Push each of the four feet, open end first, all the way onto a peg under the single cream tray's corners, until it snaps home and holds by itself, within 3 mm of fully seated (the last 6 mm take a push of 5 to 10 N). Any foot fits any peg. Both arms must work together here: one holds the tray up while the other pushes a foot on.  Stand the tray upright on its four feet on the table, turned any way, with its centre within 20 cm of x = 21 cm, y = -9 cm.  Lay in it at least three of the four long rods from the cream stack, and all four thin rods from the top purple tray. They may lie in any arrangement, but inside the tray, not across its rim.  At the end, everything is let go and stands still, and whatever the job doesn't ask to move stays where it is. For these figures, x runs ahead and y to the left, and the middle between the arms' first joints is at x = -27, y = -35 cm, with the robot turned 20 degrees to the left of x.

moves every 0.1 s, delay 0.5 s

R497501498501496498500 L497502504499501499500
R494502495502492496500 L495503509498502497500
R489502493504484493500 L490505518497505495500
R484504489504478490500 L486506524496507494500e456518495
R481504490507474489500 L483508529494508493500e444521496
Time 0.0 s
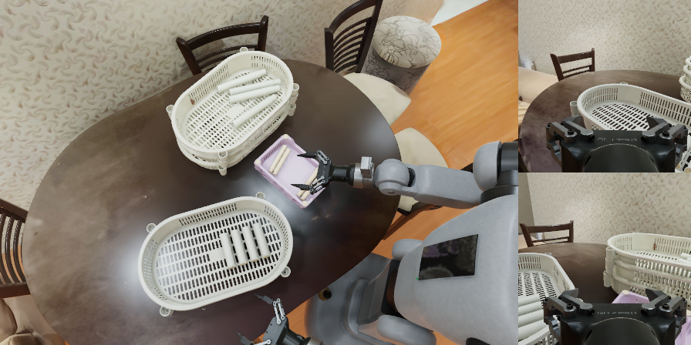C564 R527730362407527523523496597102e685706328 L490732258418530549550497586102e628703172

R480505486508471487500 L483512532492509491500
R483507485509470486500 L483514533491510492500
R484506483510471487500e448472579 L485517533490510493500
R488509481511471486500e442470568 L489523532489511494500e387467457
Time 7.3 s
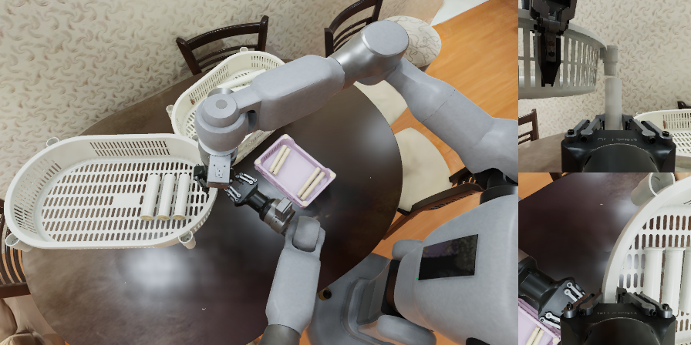C564 R471691324478597493402478500011e563624376 L469704350419501559559508581026e507673221

R498496499
R498497499
R499498499
R499498499
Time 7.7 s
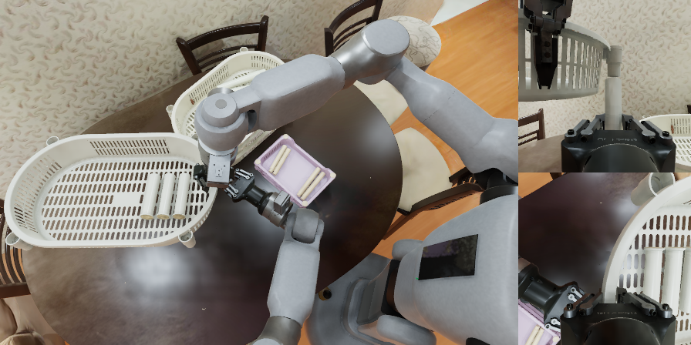C564 R471691325478597493402478500011e563623376 L468704351418501557557508582026e509675223

R499498500
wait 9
L500495500498500498490
L500491500496500496490
L499487501498500497490
L498490501499500498490
L497497502e502505496
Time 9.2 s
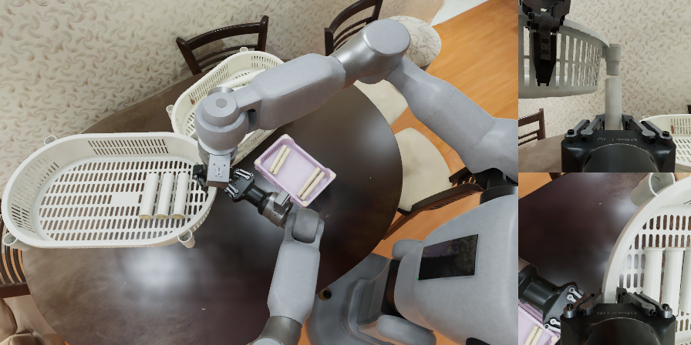C564 R470690324478597493403478500011e563623376 L468704351418501557557508582026e509675223

L494497503501501501490e503508497
L492501503503501504490
R501501499 L489501503504500505490
R501502499 L491502505506500509490
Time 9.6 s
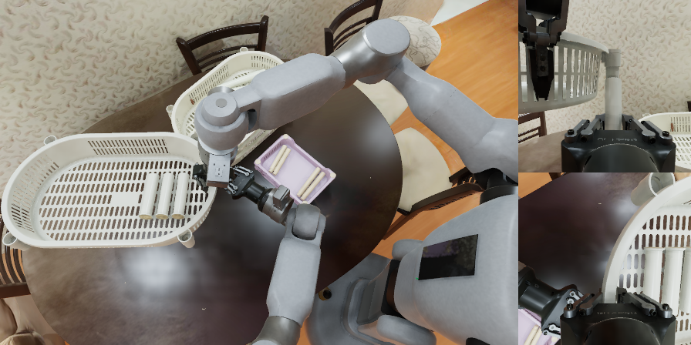C564 R470690324478597493403478500011e563623376 L468701351418507557557509582026e508674223

R501502499 L493504505508501512490
R501501499 L492507503509501514490e513524508
L492505503509501515490e516526510
L493503502508501512490
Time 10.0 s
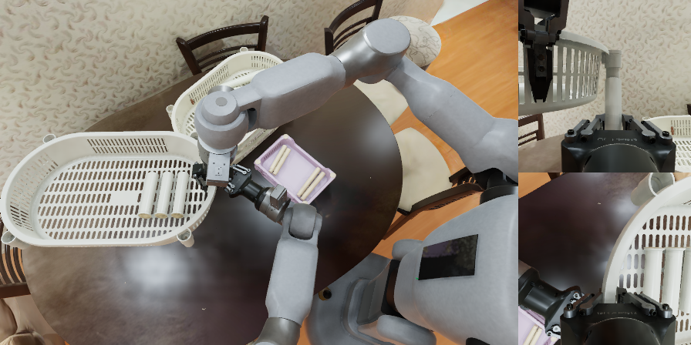C564 R470689325477597493403477500011e563623376 L465700353418501558557508581026e509677224

L493498503508501511490
L495493502504500507490
L497493500e505509496
L499487501e504508492
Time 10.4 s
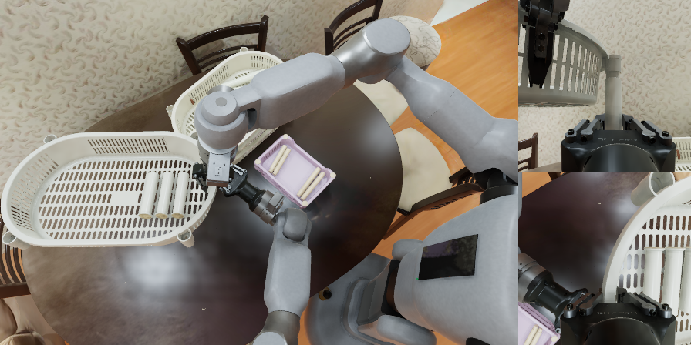C564 R470690325478597493403478500011e563623376 L463700355422476557557508582026e513683227

L500487500
L500488501
L501492501
L501496501
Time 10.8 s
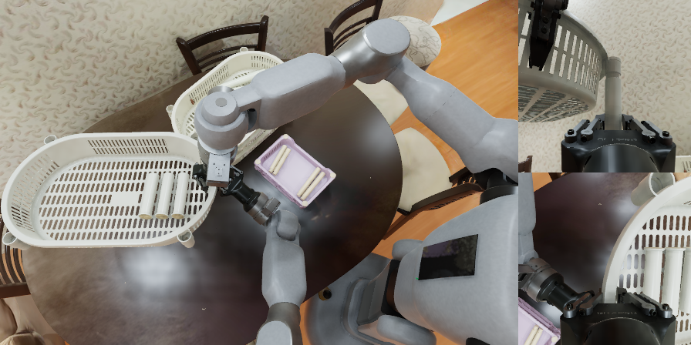C564 R470690324477597493403477500011e563623376 L461697356425465556557509582026e516687230

L501500500
Le505507498
Le504507498
hold
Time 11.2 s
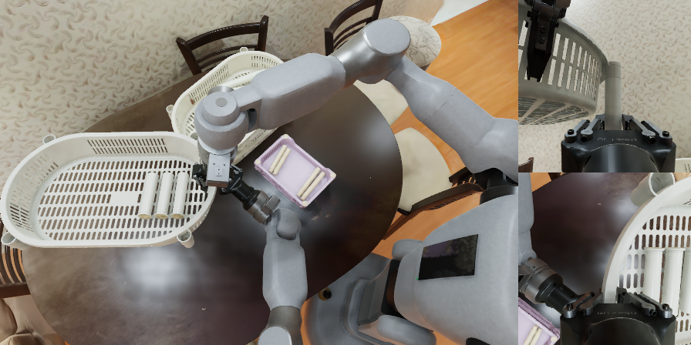C564 R470689324477597493403477500011e563623376 L461696356425466556557509582026e517689229

hold
hold
hold
hold
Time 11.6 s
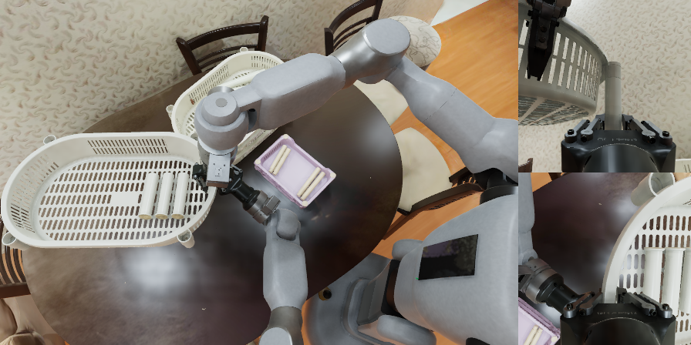C564 R470690324478597493403478500011e563623376 L461696356425465556557509582026e518690228

L500499500500500500516
L500499500500500500516
L508502495500500500515
Re503482497 L514509489500500500507
Re504478496 L523519474495505499500e502507460
R499498504 L528524462491511499500e499500436
R501502500501499501490 L524526448487516499500
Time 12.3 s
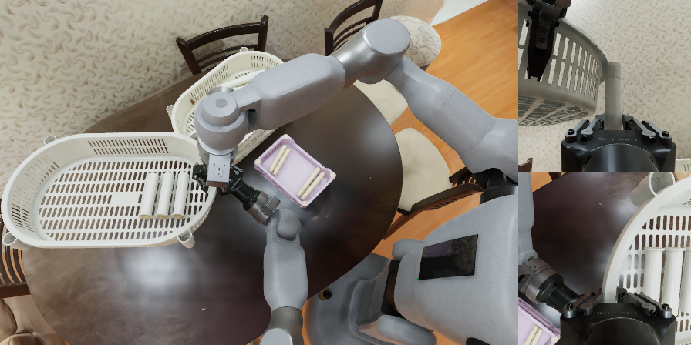C564 R470690324478597493403478500011e563622376 L462695356425464556557508582037e518691227

R503507498501498501490 L527526448484521500500
R506513498502497500490e503489499 L526529444483520500500
R507517499503497500490e503488498 L528532446484519500500e514467427
R508517500504496500490 L526530444483516495500e522465430
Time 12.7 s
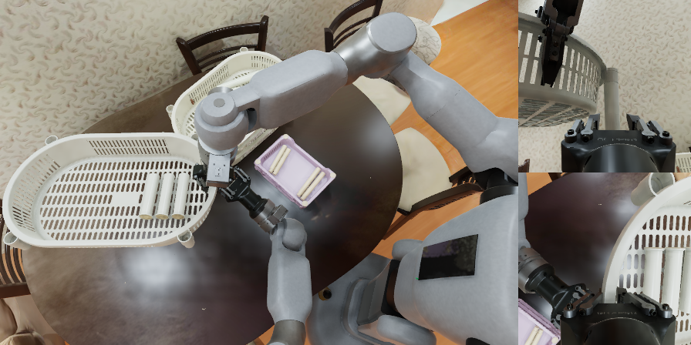C564 R470690325478597493403478501011e564618375 L469700346430467563563514577043e518689213

R509518498503496500490 L519527438481511492500
R510522498503495500490 L512511438481504487500
R511525498503495500490 L507505438480497482500
R512527497503495500490e501502502 L505492445483492480500
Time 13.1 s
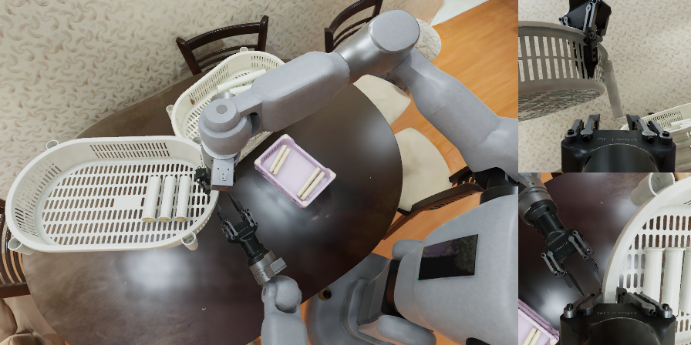C564 R472695324477597495403477497011e565617375 L480712325454485587582531549043e519675180

R513528497503494500490e501502502 L503488450486488479500
R516534498505493500490 L495474454494487478500
R517540497506492501490 L487464456501487477500
R521544496505492500490 L469461476503493482500
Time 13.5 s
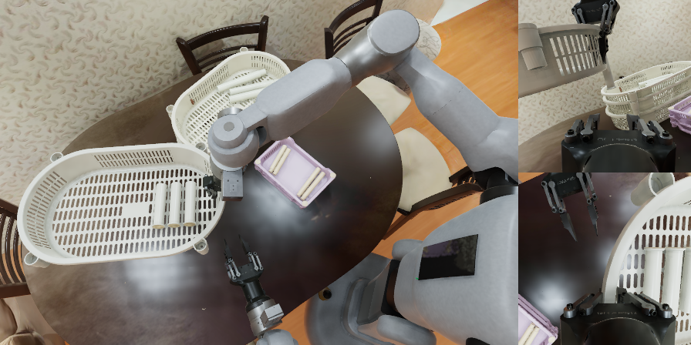C564 R475703324476597497403476490011e565617376 L483720298460520589590526534043e531658155

R520543496505492500490 L458460496502498486500
R516534497504494500490 L458487514490503490500
R513526497503495499490 L465514528478508494500
R508518497503496500490 L473524536475511495500e432513557
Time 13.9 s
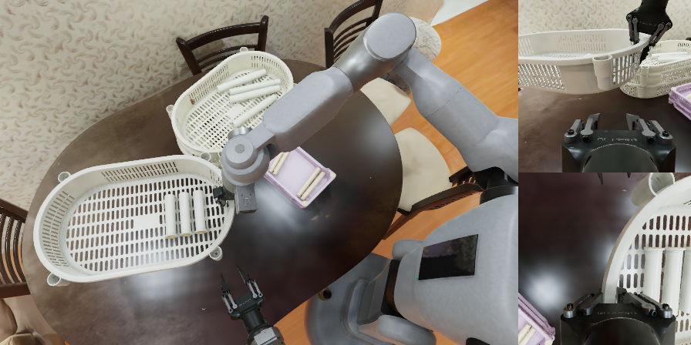C564 R480717323475597502405475480011e565620377 L481711277456545578587499549043e543645143

R507516498502496500490 L470521534475511495500e433468570
R505509497 L469519532478509495500
R502503499 L464521527476509497500e452417595
R500500499 L468519515485504500500e474450568
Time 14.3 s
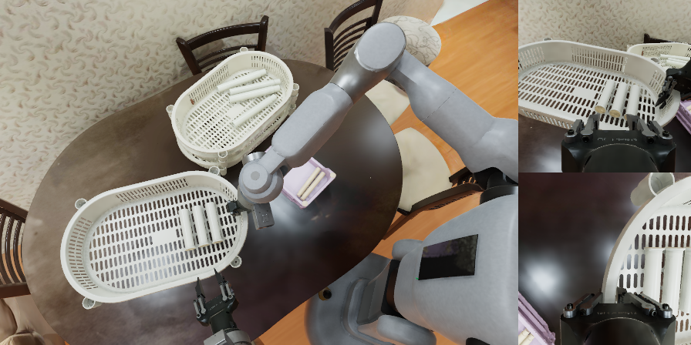C564 R486731322474597505408477470011e564624377 L468707282469563572589492545043e535641150

L477520505495499501500
L491518497
L499507500e498498506
L499502499e500496503
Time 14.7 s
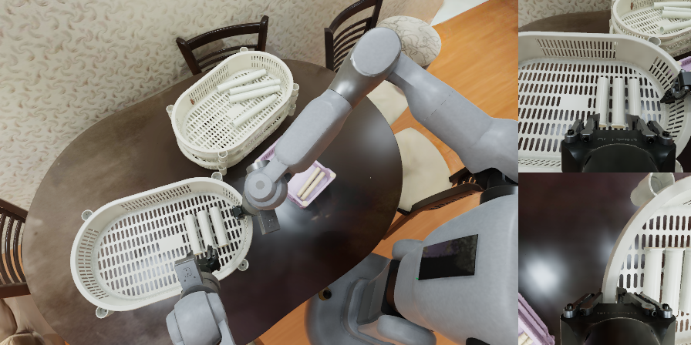C564 R488735322474596506409478466011e563626377 L460714300486584552596498529043e513631175

L499502499
L499503499
L499502499
L500502498
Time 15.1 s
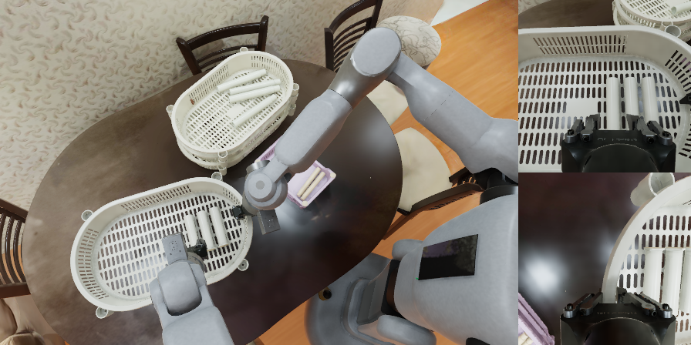C564 R488735322474596506409477466011e563626377 L455719301485586549596500529043e507622190

L500502498
L500502498
L500502498
L500503498
L500502499
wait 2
L498511504
L496520509500500499500
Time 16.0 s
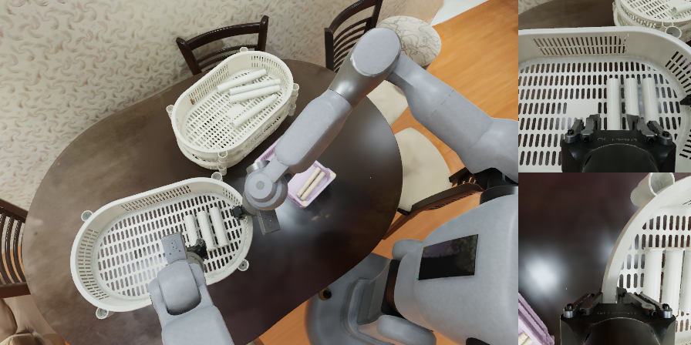C564 R488735322474596506409477466011e563626377 L455719301485586548596500530043e507622191

L496530515500501498493e491504528
L493534517500501499493e491505533
L493531513499500500495
L494525510
L495512506500499500463
L498503502500500500464e500491511
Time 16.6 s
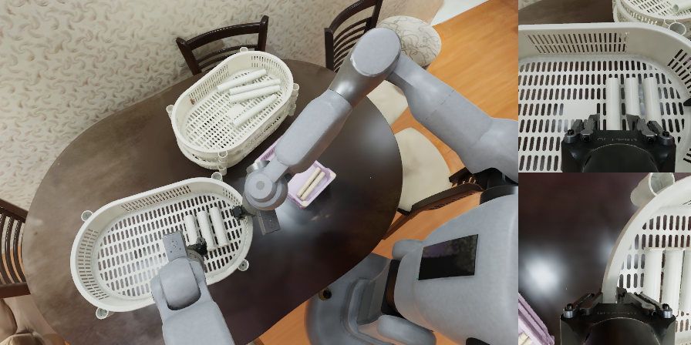C564 R488735322474596506409477466011e563626377 L454726305487586549596498529042e505624195

L498499500500500500475e501489508
L498500499499500501476
L499500499500500500476
hold
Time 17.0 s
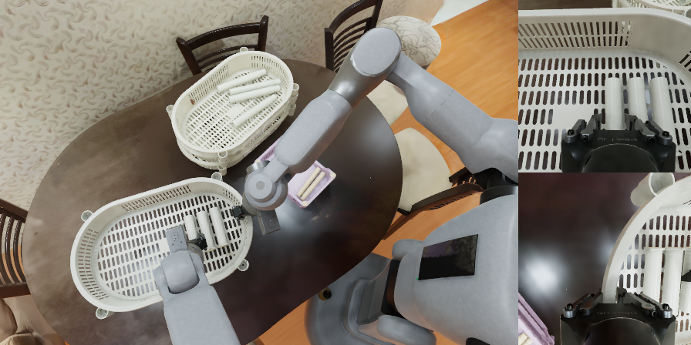C564 R488735322474596506409477466011e563626377 L452736310487586549596498529026e503626204

hold
hold
hold
hold
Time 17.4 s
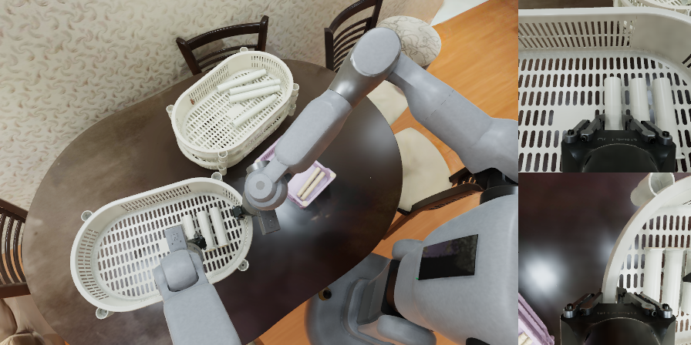C564 R488735322474596506409477466011e563626377 L452736310487586549596498529026e503624206

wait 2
L502491495501500501490
L505481490502499501490
L510465481505499501490
L516455475506500502490
L517449472507500503490e524475448
L522448474507500502490e528478450
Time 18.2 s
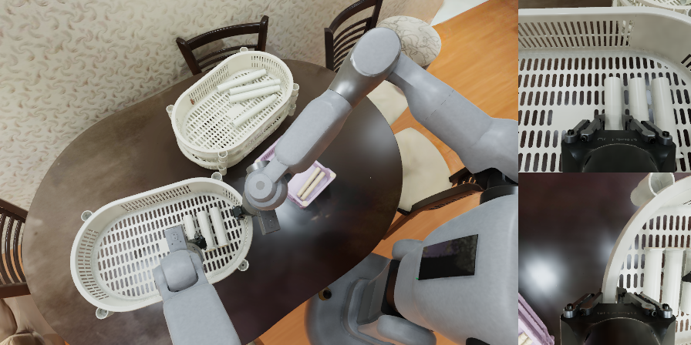C564 R488735322474596506409477466011e563626377 L452735309487586549596499529026e504623202

L525453467509501503490
L528459462511502504490
R501487497499501500490 L536472453513504505490
R502474495 L541477451515506507490
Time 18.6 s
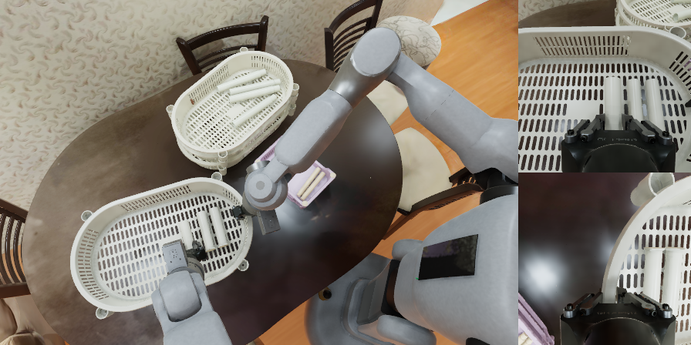C564 R488735322474596506409477466011e563626377 L455717299482581556595500531026e511617185

R503456491496501500490 L544477449514506506490
R504446489495501500490 L543469453514506507490
R504440487494501500490 L539468461516505507490
R505439485494501499490 L538472467518503505490
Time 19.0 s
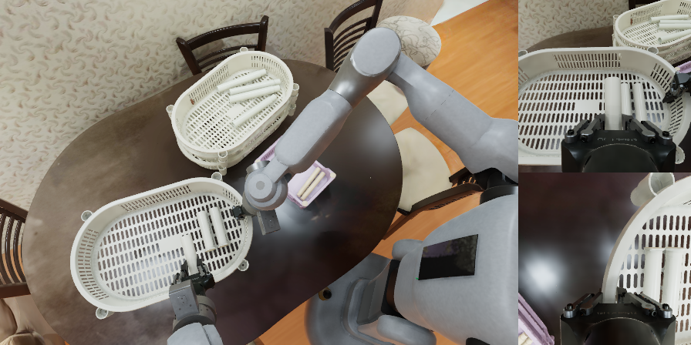C564 R488734321475597505408478467011e564624377 L464698282478570568596503528026e530621159

R507439483493501499490 L534484482520500503490e569546496
R506439481492501500490 L532498494521497501490e560525500
R506454484493501500490 L532524507522497499490
R506469485494501499490 L529541517524496499490
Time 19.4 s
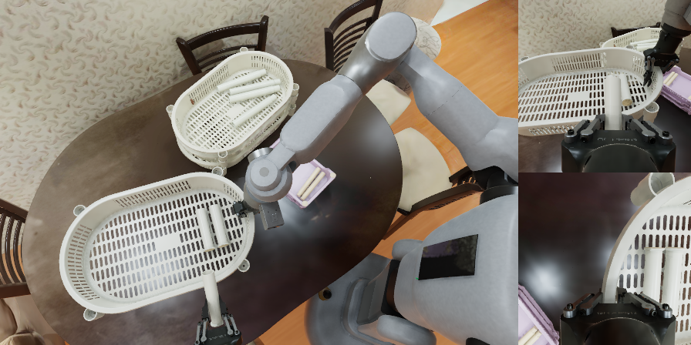C564 R491715317476597500408477470011e568617379 L480689260478552582597507521026e561648136

R504486493497501499490e505486497 L521535523517498500490
R499494499e505485496 L510517524510500503490e488506502
R499499503 L502502515505501504490e486498499
L502503504
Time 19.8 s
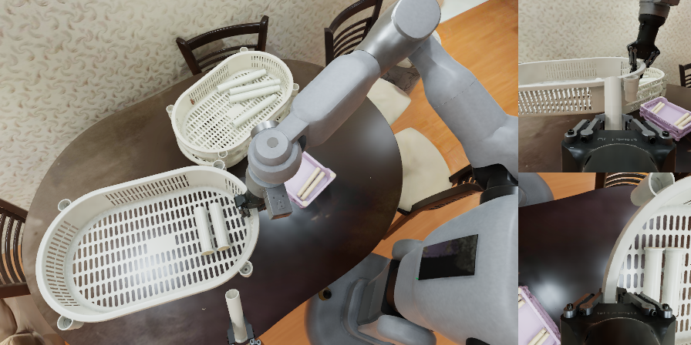C564 R494692309477597490407475473011e572609380 L493687256474522594597505525026e585668135

hold
hold
hold
L499494501498500499490
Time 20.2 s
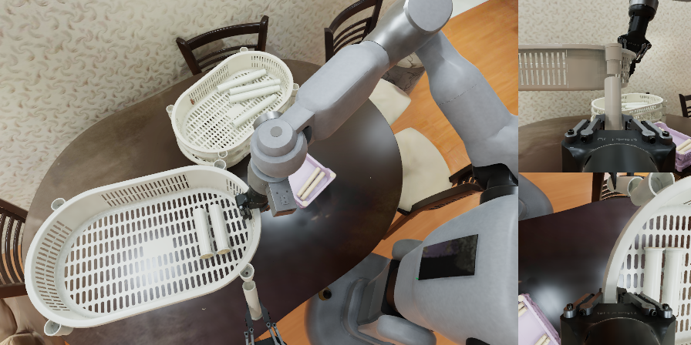C564 R495689307478597488406475475011e574605379 L499697264473505596596502527026e589673136

L499489503497500499490
L500487505498500500490
L501492505498500499490
L500496506500500500490
L499498507
L498501508504500501490
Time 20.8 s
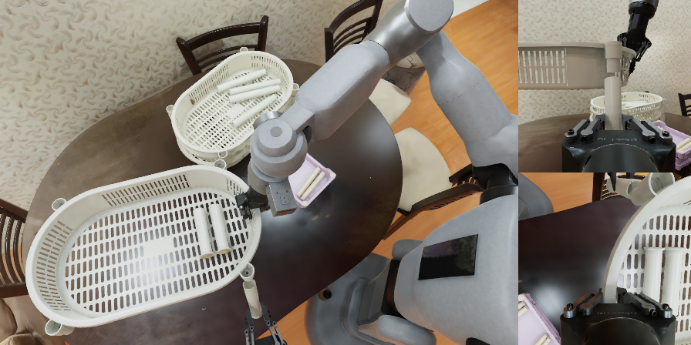C564 R495689307478597488406475475011e574605379 L498695265473507596596502527026e588672136

L497502509507500502490
L497503509511500502490
L497503508514500503490e491522511
L497503507516500504490e496533517
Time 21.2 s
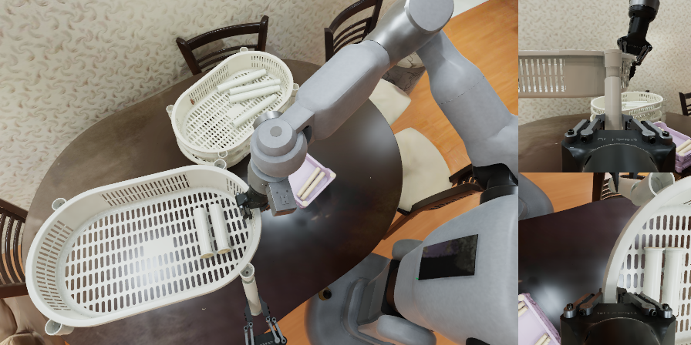C564 R495689307478597488406475475011e574605379 L498693267473508596596502527026e586672136

L497503507517500504490
L497500506516500504490
L497498505514500504490e514548536
L497493503508500502490e517536528
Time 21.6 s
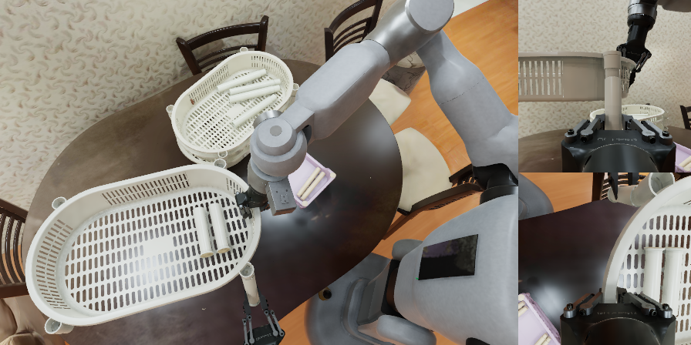C564 R495689307478597488406475475011e574605379 L497693271473491596596503528026e584679139

L497489501
L497484500
L499484501e506505504
L500488500e508507507
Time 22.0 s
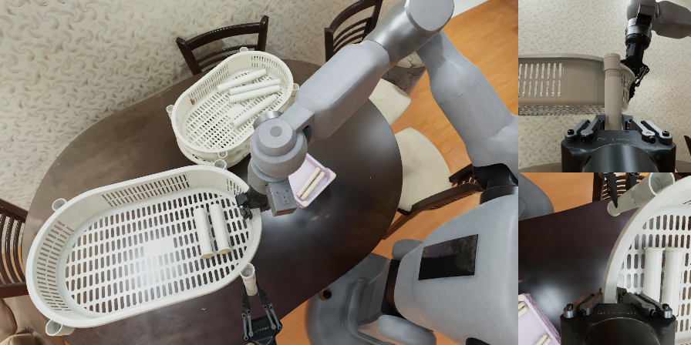C564 R495689307478597488406476475011e574605379 L497692273475468591596503527026e584692147

L500491500
L500497500
L501502499
hold
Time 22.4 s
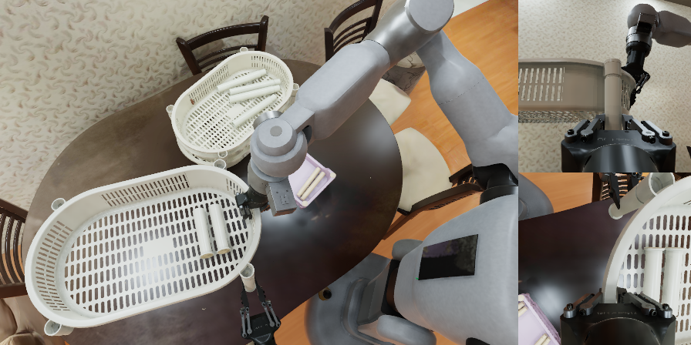C564 R495688307478597487406475475011e574605379 L496689274475467591596502527026e588699153

Le504505505
Le504504504
L498498500
L499498500
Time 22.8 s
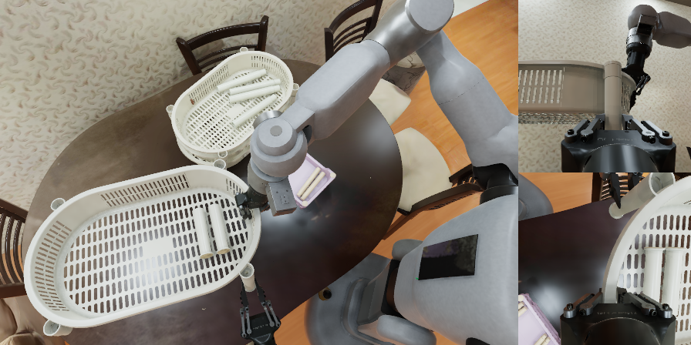C564 R495688307478597487406475475011e574605379 L496688273475466591596502527026e589700154

L499499499
hold
hold
hold
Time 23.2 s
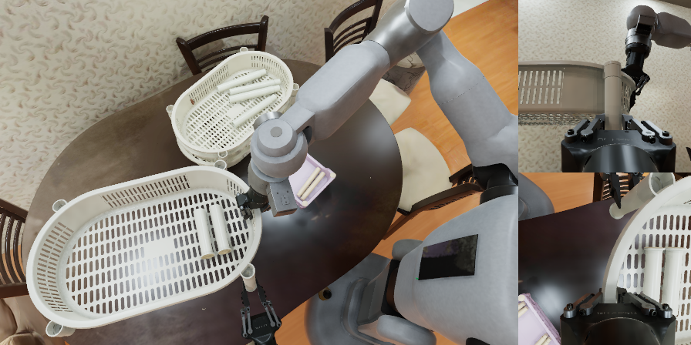C564 R495689307478597488406476475011e574605379 L497689274475466591596502527026e590702155

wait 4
L499499500500499500517
L499499500500500500517
L503503490500500500515
R502500497 L507509482499500500506
R505501500500497500490e505490498 L500501475495504507500
R508501503500495500490e509489501 L492488473492509514500e475488488
R510502511501493501490 L483474476488510521500e459486489
R512504514501492501490 L483470482486511523500
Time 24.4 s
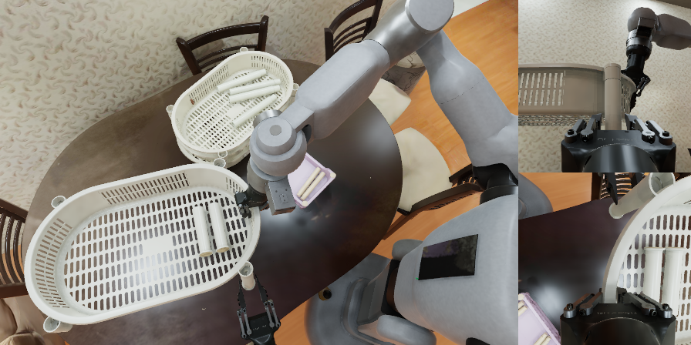C564 R494689308477597488406475476011e575604379 L496688272475465590596503528041e590701154

R516508517501490501490 L489468483484510525500
R518510518501489501490 L494470482484509525500
R521513520501488501490 L504475482482508524500
R522515520501487501490 L508476481481507523500
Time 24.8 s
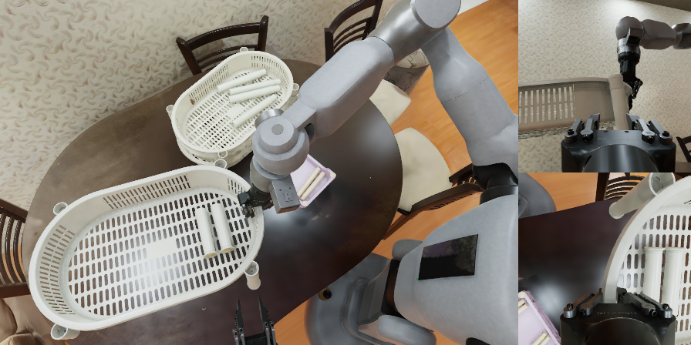C564 R497689309478597487408475469011e578603381 L495684262491471595596523516043e583695150

R524519521501486501490 L516483490481508522500
R524522522501486501490 L519490498480508523500e490458485
R527526523501485500490 L521499510479508522500e487452486
R527527524501485501490e528523521 L519505520477508520500
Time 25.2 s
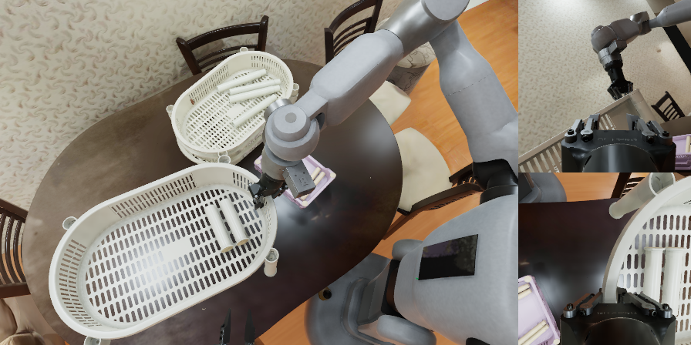C564 R504693317479597485415474455011e585605387 L493671254511495599582557494043e568683144

R528529524501485501490e529526520 L515515527477509519500
R528531522500484500490 L510520531477510519500
R528533522500485500490 L509531520476511518500
R527533523501486500490 L508538508476511518500
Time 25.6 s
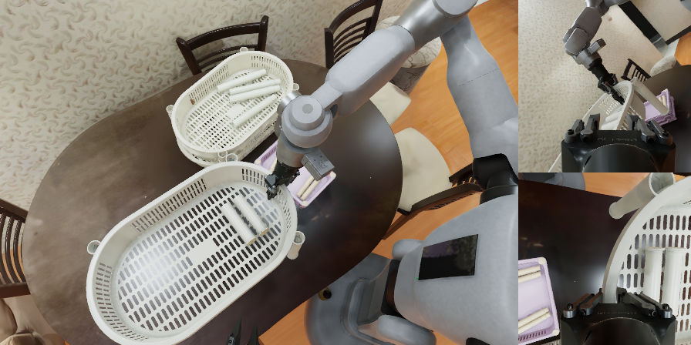C564 R513702327480596483427474437011e596610395 L499666252517528594557575467043e561664139

R527533520501486500490 L509545493478511518500e488474508
R525532518500486500490e526523509 L512549482479512518500e494500503
R524530517500488500490e525522507 L513550474481513518500
R521528515500490500490 L515550468481515518500
